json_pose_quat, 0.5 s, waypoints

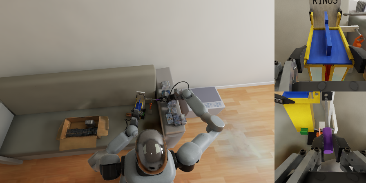R 595 -192 309, 23 78 -58, 96 -28 0, 18. L 544 14 282, 91 -27 -31, -28 -96 -1, 69. Camera -102 50 1534, 56 -3 -83, -9 -100 -3
{"right": {"position": [0.595, -0.192, 0.309], "rotation": [0.275, -0.712, -0.532, -0.367], "gripper": 0.018}, "left": {"position": [0.544, 0.014, 0.282], "rotation": [0.081, 0.802, -0.117, 0.580], "gripper": 0.069}}

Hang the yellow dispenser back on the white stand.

{"right": {"position": [0.600, -0.194, 0.310], "rotation": [0.281, -0.703, -0.542, -0.363], "gripper": 0.000}, "left": {"position": [0.553, 0.007, 0.284], "rotation": [0.071, 0.804, -0.103, 0.582], "gripper": 0.027}}
